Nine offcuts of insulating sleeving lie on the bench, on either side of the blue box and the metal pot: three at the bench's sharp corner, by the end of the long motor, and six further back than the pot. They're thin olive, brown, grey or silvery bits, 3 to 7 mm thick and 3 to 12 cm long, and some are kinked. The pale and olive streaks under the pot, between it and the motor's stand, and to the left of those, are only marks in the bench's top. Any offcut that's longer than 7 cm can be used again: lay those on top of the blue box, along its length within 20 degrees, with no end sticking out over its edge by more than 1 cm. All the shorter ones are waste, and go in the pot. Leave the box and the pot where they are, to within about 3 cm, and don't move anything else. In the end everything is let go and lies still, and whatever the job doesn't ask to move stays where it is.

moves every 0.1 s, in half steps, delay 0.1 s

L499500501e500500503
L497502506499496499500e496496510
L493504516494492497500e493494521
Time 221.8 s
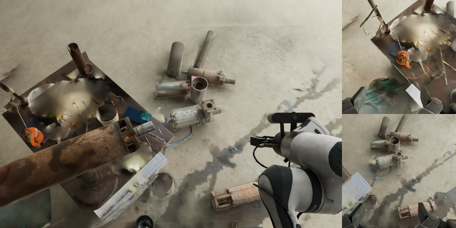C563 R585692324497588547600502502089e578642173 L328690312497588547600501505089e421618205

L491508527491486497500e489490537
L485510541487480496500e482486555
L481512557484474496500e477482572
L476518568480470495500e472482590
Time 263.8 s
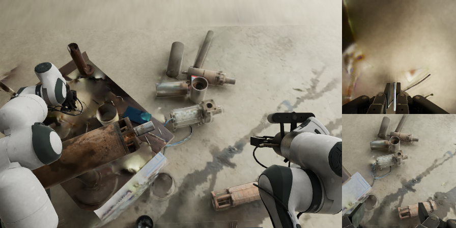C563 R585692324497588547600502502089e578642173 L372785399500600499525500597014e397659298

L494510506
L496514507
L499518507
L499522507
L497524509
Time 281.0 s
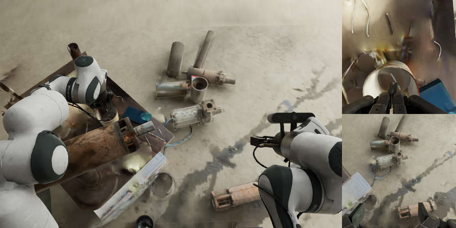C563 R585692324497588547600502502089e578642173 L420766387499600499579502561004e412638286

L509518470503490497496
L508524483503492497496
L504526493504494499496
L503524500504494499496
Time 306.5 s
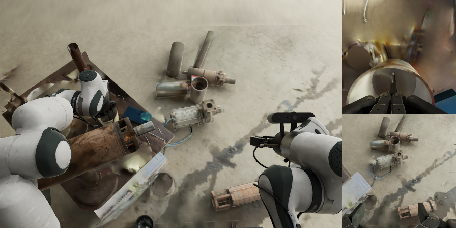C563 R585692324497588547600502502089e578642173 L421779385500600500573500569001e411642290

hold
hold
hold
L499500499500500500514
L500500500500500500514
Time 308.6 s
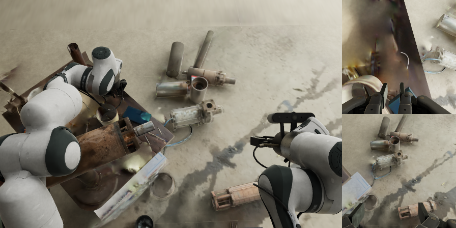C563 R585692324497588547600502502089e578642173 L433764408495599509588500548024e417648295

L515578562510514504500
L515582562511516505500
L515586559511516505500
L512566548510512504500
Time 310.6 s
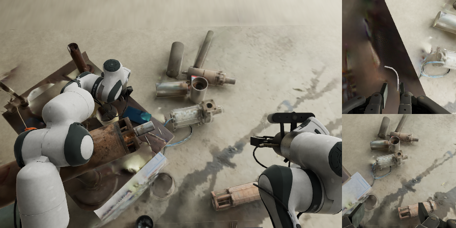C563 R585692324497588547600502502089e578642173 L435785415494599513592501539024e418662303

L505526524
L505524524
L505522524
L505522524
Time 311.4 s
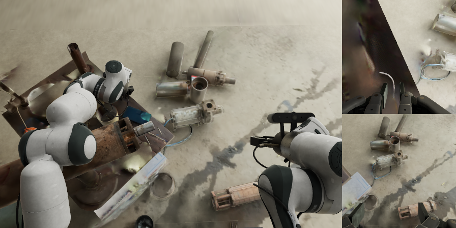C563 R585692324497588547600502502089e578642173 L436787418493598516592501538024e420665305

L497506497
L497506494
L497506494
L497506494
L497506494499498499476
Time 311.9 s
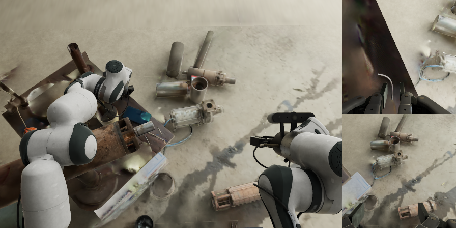C563 R585692324497588547600502502089e578642173 L436787418493598516592500539024e420666305

L497506494499500499476
L497506494499500499480
L497506492499500499490
L497506492
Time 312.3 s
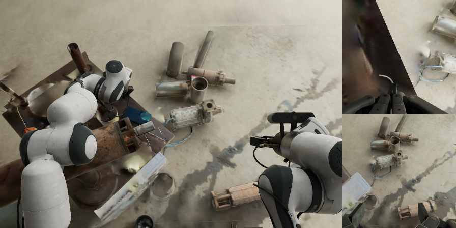C563 R585692324497588547600502502089e578642173 L436787419493598517592500539002e420666305

L497506492
L497506492
L497506492
L497506492
L497506492
L497506492
L497506492
L497506492
L497506492
L497506492
L497506492
L497506492
L497506492
L497506492
L496476490
L496446490
L491404480494494497498
L490364470490490496498
L481340442486486492498
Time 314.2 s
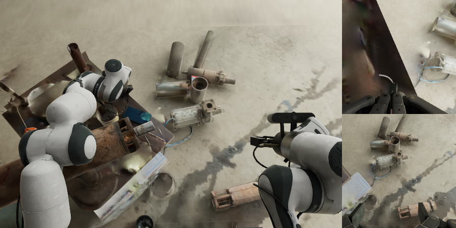C563 R585692324497588547600502502089e578642173 L435782419493598516591500541002e419663304

L486368442487490493498
L483374420486490492498
L479410398486490492498
L476434382486490492498
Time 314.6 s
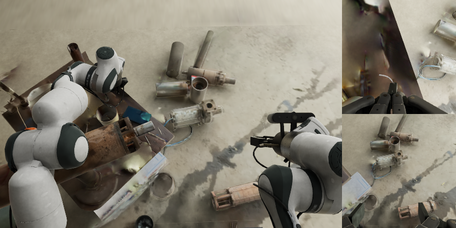C563 R585692324497588547600502502089e578642173 L431766415494599512588499547002e417653298

L473448379486492492498
L473460373487492493498
L473464373487492493498
L481468387490494493498
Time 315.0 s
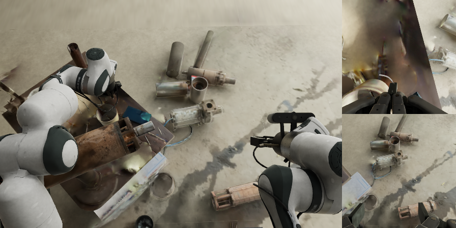C563 R585692324497588547600502502089e578642173 L424763401496600505585501553002e413644291

L480478389493494493498
L478486390493494493498
L486510405493494493498
L492528425496496493498
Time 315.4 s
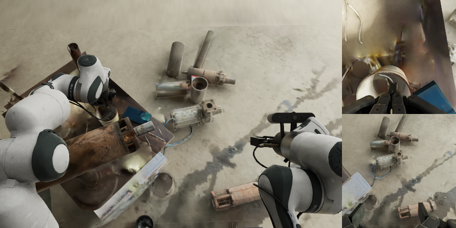C563 R585692324497588547600502502089e578642173 L420765390497600501583502556002e412639287

L502520449497498494498
L509524467
L514522483
L513520493
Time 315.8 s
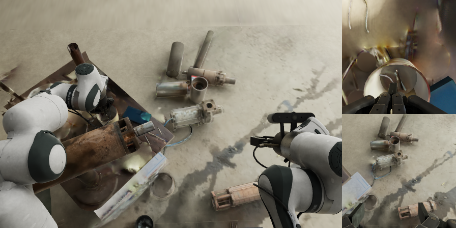C563 R585692324497588547600502502089e578642173 L419771385499600499582502557002e410639287

L511522494
L508520497
L507514498
L506508500
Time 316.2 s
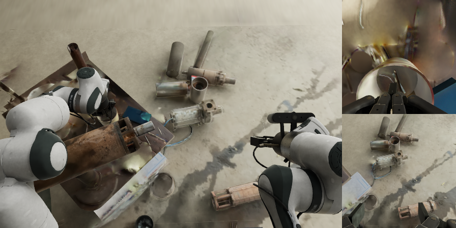C563 R585692324497588547600502502089e578642173 L420777385500600499582501557002e410641289

L506504500
L506502503
L506504503
L504502504
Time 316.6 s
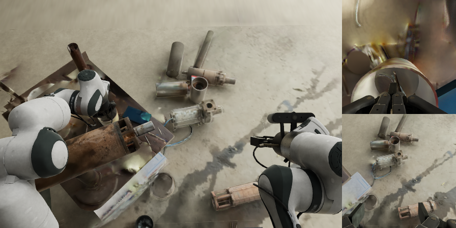C563 R585692324497588547600502502089e578642173 L420780384500600499582500557002e409643290

L504496504
L504490504
L503486506
L503484506
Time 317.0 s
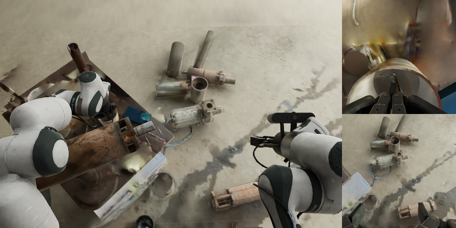C563 R585692324497588547600502502089e578642173 L420781385500600499582500557002e410644291

L504484504
L503486500
L500490497
L497492494
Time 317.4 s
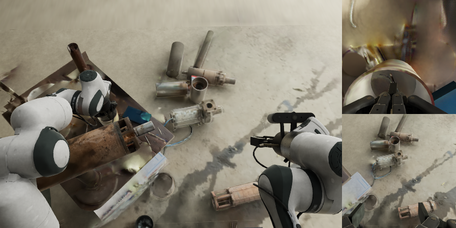C563 R585692324497588547600502502089e578642173 L421780386500600500582500557002e410643291

L496492493
L497494492
L498498490
L500500489
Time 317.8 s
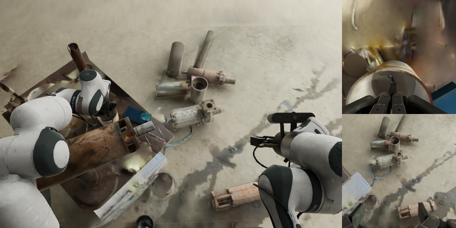C563 R585692324497588547600502502089e578642173 L421779386500600500582500557002e410643290

L501500490
L501500493
hold
hold
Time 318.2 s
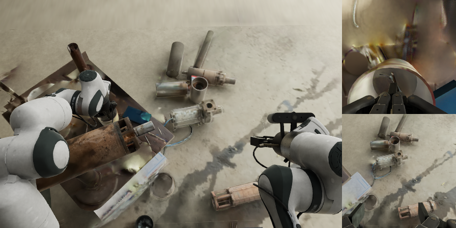C563 R585692324497588547600502502089e578642173 L421779385500600500582500557002e410643290

hold
hold
L500500500500500500514
L500500500500500500512
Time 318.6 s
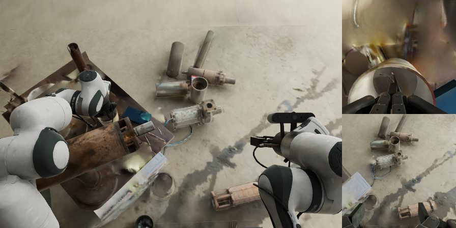C563 R585692324497588547600502502089e578642173 L421779385500600500582500557004e410642290

L500476500500500500510
L500452500
L496410501
L492376503501504499500
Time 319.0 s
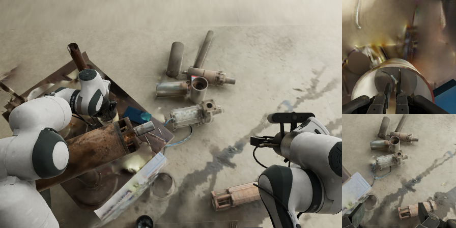C563 R585692324497588547600502502089e578642173 L420775385498600500582501557014e411640288

L469390512503506497512
L444416518503512497512
L427450524503514497509
L420484531501514496500
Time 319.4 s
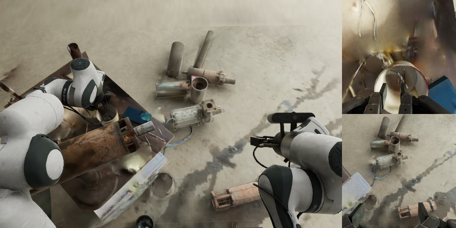C563 R585692324497588547600502502089e578642173 L411759387496600502584502554026e410635282

L419502538501514493500
L419510544503514494500
L420526551503514494500
L420538554503516494500
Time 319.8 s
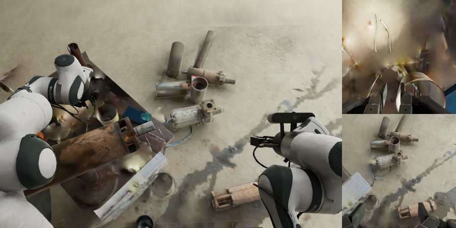C563 R585692324497588547600502502089e578642173 L398758390496600504587502549026e405636282

L433544552501514496500
L436558552503514497500
L436568552504516499500
L451562547506514497500
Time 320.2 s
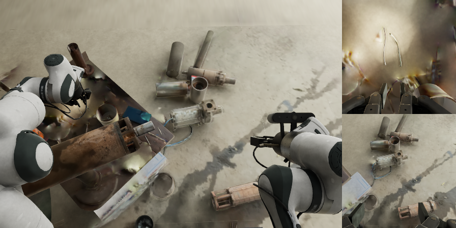C563 R585692324497588547600502502089e578642173 L389762393496600503589502546026e402640285

L450568549506514497500
L447572552508514497500
L446574550507514498500
L448578550507514498500
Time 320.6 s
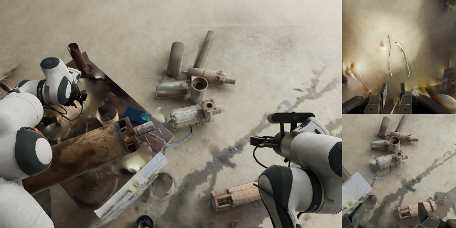C563 R585692324497588547600502502089e578642173 L382770395496600504591502541026e398645289

L464562543507510498500
L472560540507508498500
L479556536507508498500
L485548533507506498500
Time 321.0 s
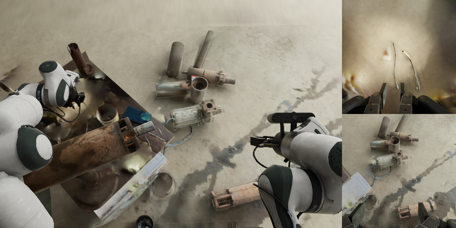C563 R585692324497588547600502502089e578642173 L378777397496600505592502539026e396651292

L488548530507506498500
L489546528506506497500
L491542527506506497500
L491540527506504497500
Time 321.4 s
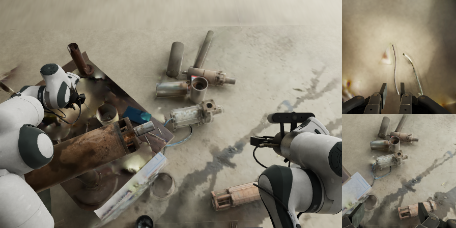C563 R585692324497588547600502502089e578642173 L378781398496600505592502538026e395653293

L492538526504504499500
L490534524506504500500
L490532524506504500500
L492530523506504500500
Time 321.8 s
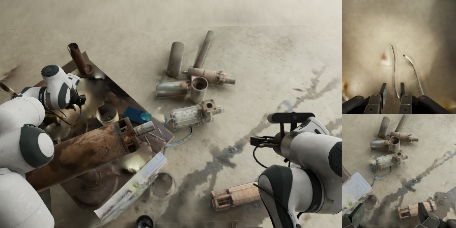C563 R585692324497588547600502502089e578642173 L377783398496600506593501538026e394655294

L493530524504504499500
L493528524504504499500
L493528524504504499500
L495528523506504500500
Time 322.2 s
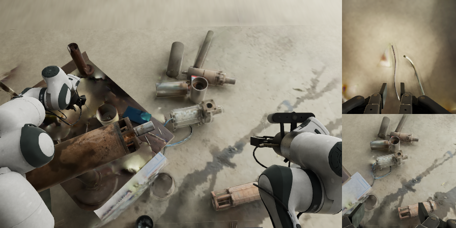C563 R585692324497588547600502502089e578642173 L377784398496600505593501538026e394656295

L495526523506504500500
L495524523506504500500
L493522521504502499500
L493522521
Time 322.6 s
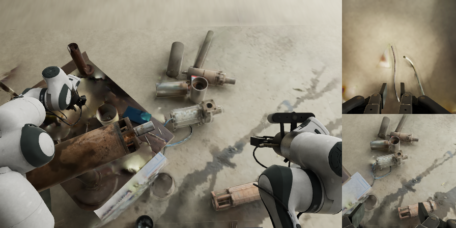C563 R585692324497588547600502502089e578642173 L377785398496600506593501538026e394656295

L493522521
L495520520
L497516514
L499508510
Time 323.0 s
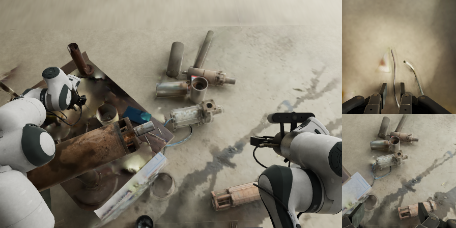C563 R585692324497588547600502502089e578642173 L376787401497600507593500537026e393658296

L501504504
L503504500
L503504497
L504504496
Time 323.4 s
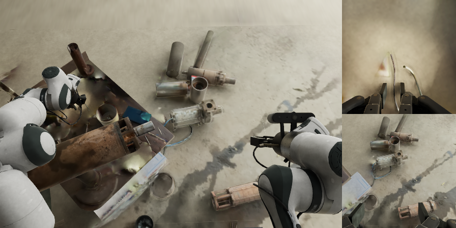C563 R585692324497588547600502502089e578642173 L376787402497600508593500537026e393659296

L504504496
L504504496500500500474
L504506496500500500474
L504506496500500500478
L500506492499500499488
